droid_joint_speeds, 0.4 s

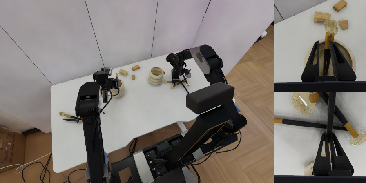R joints 7 148 -100 41 0 125, 427 -280 12, 1 0 -100, -88 47 -1, 7. L joints -16 137 -67 -39 -18 5, 520 128 120, 70 -51 -49, -56 -83 6, 21. Camera -44 193 802, 51 -21 -83, -37 -93 0

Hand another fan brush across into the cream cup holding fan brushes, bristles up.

[0.00, -0.05, -0.06, 0.11, 0.00, 0.00, 1.00, 0.02, -0.11, 0.11, 0.00, -0.02, 0.01, 0.77]
